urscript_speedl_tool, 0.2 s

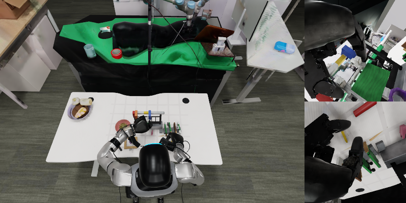R 100 1090 412, -47 88 4, 3 -3 100, 25, tips -8 72 127, 0 106 126, -44 50 62. L -63 971 504, 3 64 77, -100 1 4, 67, tips -18 -46 127, -20 -126 126, -52 -47 58. Camera 1138, -1 82 57, 100 1 0

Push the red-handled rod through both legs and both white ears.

speedl(in_tool([0.004, -0.021, 0.019, 0.05, 0.04, 0.00]), a=5) # right
rq_move(201) # right
set_thumb([0.000, 0.000, 0.000]) # right
set_index([0.000, 0.000, 0.000]) # right
set_middle([0.000, 0.000, 0.000]) # right
speedl(in_tool([0.000, 0.000, 0.000, 0.00, 0.00, 0.00]), a=5) # left
rq_move(197) # left
set_thumb([0.000, 0.000, 0.000]) # left
set_index([0.000, 0.000, 0.000]) # left
set_middle([0.000, 0.000, 0.000]) # left
